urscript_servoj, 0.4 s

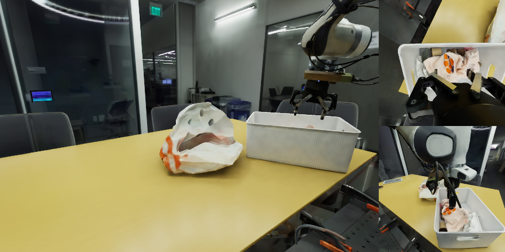R joints -17 -7 -9 -144 5 139 24, 424 -187 182, 8 7 -99, 80 59 11, 85. Camera 2 560 341, 86 -45 -25, -46 -89 -1
servoj([-0.2945, -0.1192, -0.1583, -2.5128, 0.0920, 2.4250, 0.4145])
rq_move(0)

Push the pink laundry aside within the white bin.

servoj([-0.2917, -0.0600, -0.1598, -2.5296, 0.1196, 2.5009, 0.3813])
